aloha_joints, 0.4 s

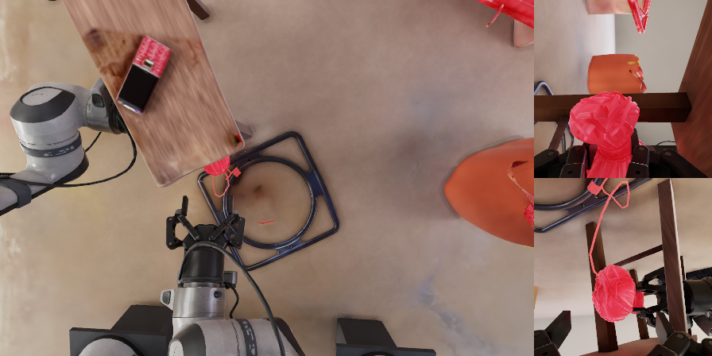R joints 11 37 44 -136 -124 113 -26, 417 85 239, 84 7 -54, -3 100 8, 88. L joints 29 73 -25 -87 -54 98 60, 553 114 193, -14 -99 1, -1 1 100, 37. Camera 541 -42 828, -13 2 -99, 5 -100 -2
[0.504, 1.282, -0.432, -1.523, -0.941, 1.715, 1.045, 0.42, 0.200, 0.647, 0.768, -2.375, -2.166, 1.975, -0.456, 1.00]

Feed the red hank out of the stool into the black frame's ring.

[0.507, 1.274, -0.431, -1.531, -0.942, 1.718, 1.044, 0.00, 0.199, 0.653, 0.762, -2.369, -2.174, 1.977, -0.459, 1.00]
